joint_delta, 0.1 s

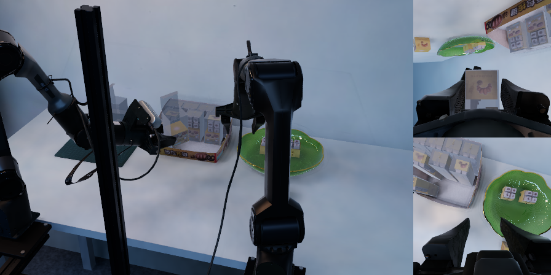R joints 21 104 -76 -3 43 7, 407 -143 132, 34 12 -93, 28 -96 -2, 61. L joints -47 90 -23 -7 -46 12, 277 25 159, 70 -63 -34, 70 70 15, 47. Camera -732 -358 803, 82 23 -52, 26 -96 0

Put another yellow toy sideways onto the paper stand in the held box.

R462566426495535513501 L522531512577470340490
